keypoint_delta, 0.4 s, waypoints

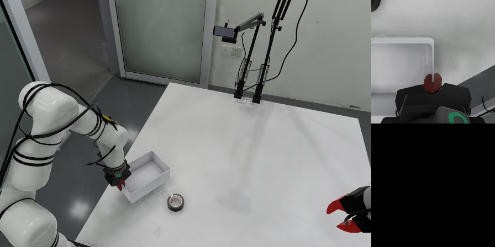R -185 722 495, 0 100 -1, -76 0 -65, 2. Camera 805, 2 68 73, 100 -3 0

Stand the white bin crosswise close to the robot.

R490500474501500491499500513
